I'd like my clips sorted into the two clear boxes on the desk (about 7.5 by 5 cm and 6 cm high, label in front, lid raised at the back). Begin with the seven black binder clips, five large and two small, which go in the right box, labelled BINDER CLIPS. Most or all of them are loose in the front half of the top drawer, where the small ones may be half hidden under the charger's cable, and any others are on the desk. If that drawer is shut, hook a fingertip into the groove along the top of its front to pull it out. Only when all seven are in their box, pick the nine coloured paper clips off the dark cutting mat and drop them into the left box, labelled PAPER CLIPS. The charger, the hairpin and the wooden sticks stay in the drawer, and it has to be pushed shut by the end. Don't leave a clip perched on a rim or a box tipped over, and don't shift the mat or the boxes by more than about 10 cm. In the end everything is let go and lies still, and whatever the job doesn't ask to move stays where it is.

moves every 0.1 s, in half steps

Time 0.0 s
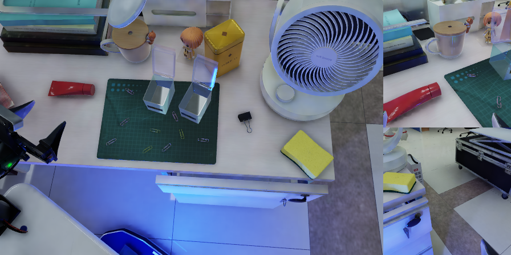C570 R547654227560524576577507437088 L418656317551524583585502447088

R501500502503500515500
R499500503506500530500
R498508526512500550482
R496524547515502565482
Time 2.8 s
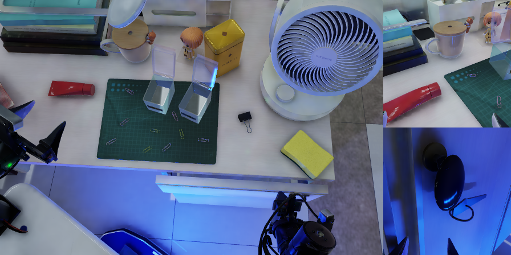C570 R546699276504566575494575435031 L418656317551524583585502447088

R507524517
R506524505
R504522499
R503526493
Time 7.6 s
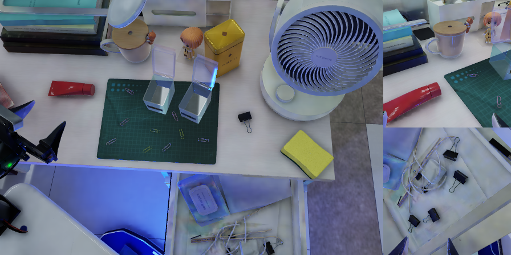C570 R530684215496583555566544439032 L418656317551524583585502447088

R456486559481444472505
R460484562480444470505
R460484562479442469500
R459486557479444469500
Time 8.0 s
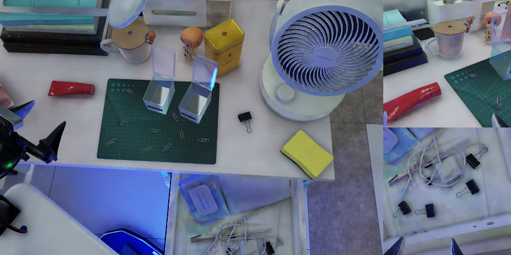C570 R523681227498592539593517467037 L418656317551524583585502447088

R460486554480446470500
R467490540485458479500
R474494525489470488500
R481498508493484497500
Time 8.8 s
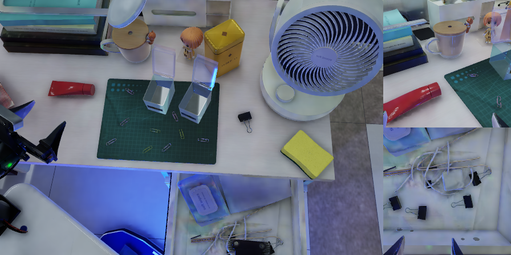C570 R519680234505595530600498490037 L418656317551524583585502447088

R486500497500496507500
R489500498499498506500
R493500497
R496500501
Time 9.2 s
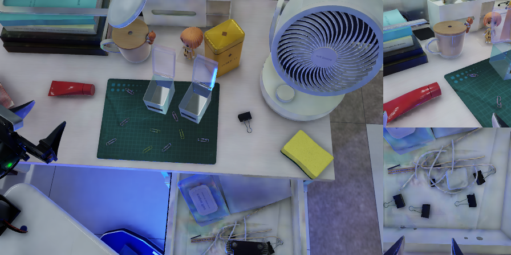C570 R518680234503596529600500492037 L418656317551524583585502447088

hold
hold
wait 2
R500500500497482499506
R500498500493464497506
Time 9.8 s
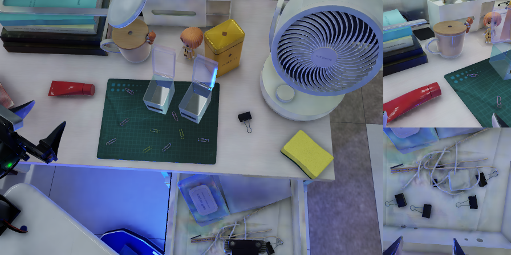C570 R518680234500596529600500498041 L418656317551524583585502447088

R497498499490442492507
R495500496487426492505
R492504496488418493505
R488508496489414495500
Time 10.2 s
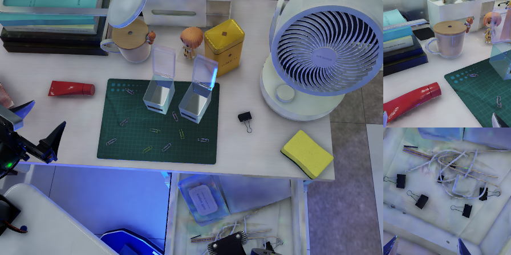C570 R517679235494597522594498535048 L418656317551524583585502447088

R483512497491414497500
R481514496490414500500
R478516496491414501500
R476516497493414505500
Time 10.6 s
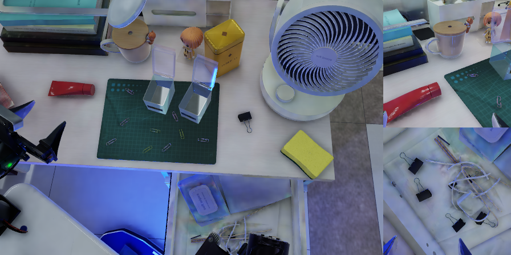C570 R514682235485598509557501582049 L418656317551524583585502447088

R475518495493414505500
R475518495493414505500
R471522496495414506500
R465526495493414507500
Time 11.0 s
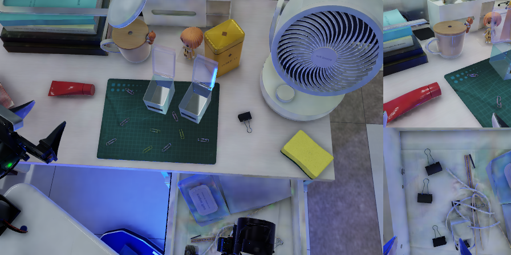C570 R509686236481598497507504600049 L418656317551524583585502447088

R447546497495416511500
R436562498497420514500
R451584499499446513500
R474596501500472507500
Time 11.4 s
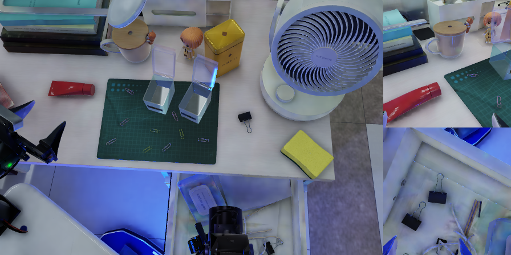C570 R499700236477596486465506594049 L418656317551524583585502447088

R488598496501488502500
R489592495
R491574494
R493558493
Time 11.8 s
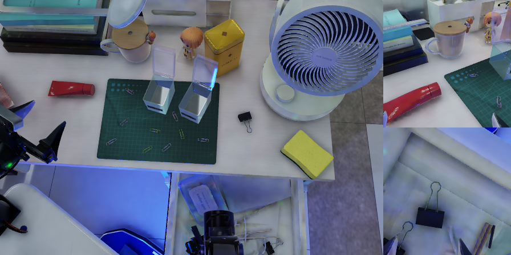C570 R497716236478596486461504592049 L418656317551524583585502447088

R495532493
R499512491
R500502493
R500500490
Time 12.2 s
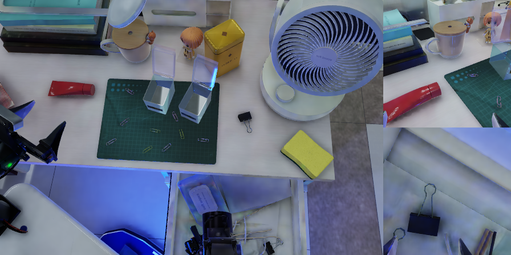C570 R497719237478597487462503592049 L418656317551524583585502447088

R499500488
R501500487
R500500490
R500500493
R501500494
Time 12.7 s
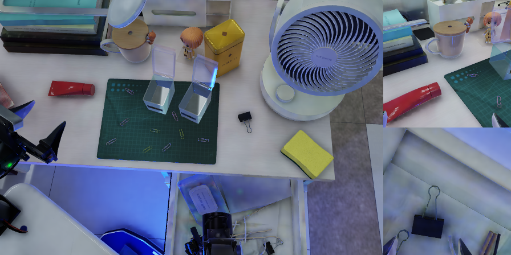C570 R497719235478596486462504592049 L418656317551524583585502447088

hold
hold
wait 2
R499518498501498502500
R499538498501494502500
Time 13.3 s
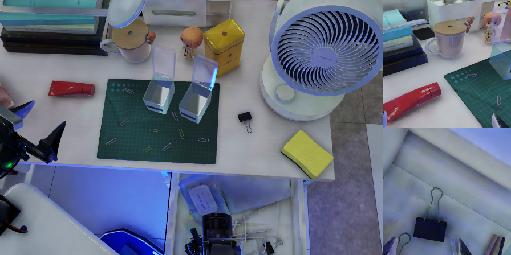C570 R497721234478596485461505592049 L418656317551524583585502447088

R497536499501494502500
R498522504
R497510507503498501460
R498504504503498501460
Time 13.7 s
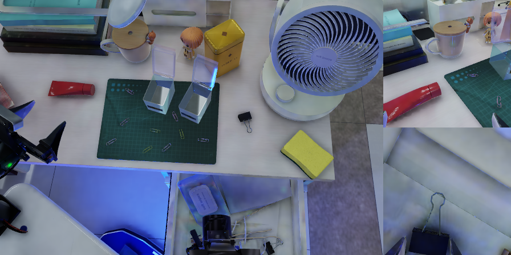C570 R497725234477596485460505591033 L418656317551524583585502447088

R498502504503498501465
R499502503501500502470
R499502503501500502470
R498502501501498502470
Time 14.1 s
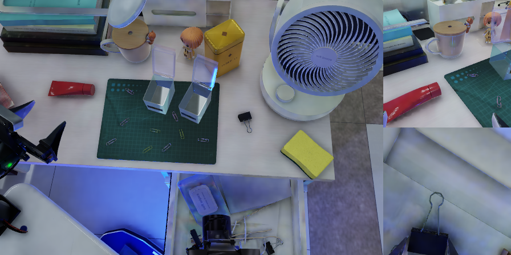C570 R497725234477596485460505591030 L418656317551524583585502447088

hold
hold
hold
R502474503
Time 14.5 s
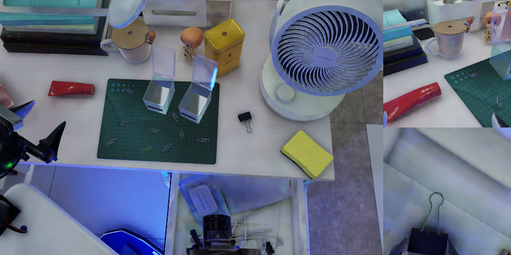C570 R497724234477596485459505591030 L418656317551524583585502447088

R507448507
R509412523501514497490
R511390534501526494490
R506386562504552492490
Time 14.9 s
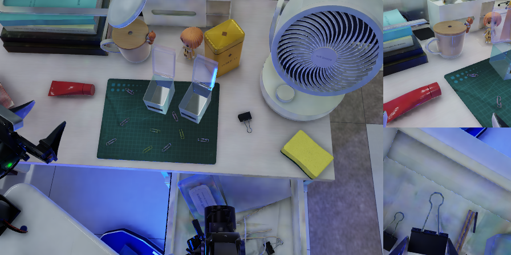C570 R498711240477597490465501594030 L418656317551524583585502447088

R501394579507574488490
R500398592507586485490
R499396595507588485490
R499398595508590487490
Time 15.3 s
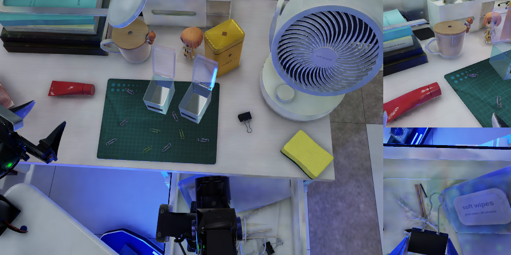C570 R497691258483598506511496599030 L418656317551524583585502447088

R499400595511590488490
R501410597514590493490
R502420598517590496490
R503434597520588501490
